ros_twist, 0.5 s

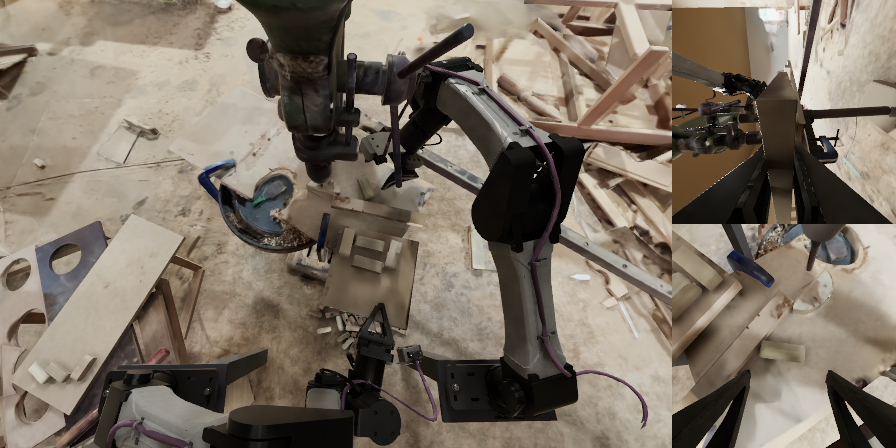R 441 -110 55, -25 53 -81, 91 42 -1, 75. L 135 -97 27, 97 -25 -4, -4 2 -100, 18. Camera 107 -3 612, 35 -1 -94, -1 -100 1

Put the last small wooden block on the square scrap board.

right_twist: {linear: {x: 0.000, y: 0.009, z: -0.030}, angular: {x: 0.08, y: -0.02, z: -0.12}}
right_gripper: {position: 0.075}
left_twist: {linear: {x: 0.000, y: 0.000, z: 0.000}, angular: {x: 0.00, y: 0.00, z: 0.00}}
left_gripper: {position: 0.000}
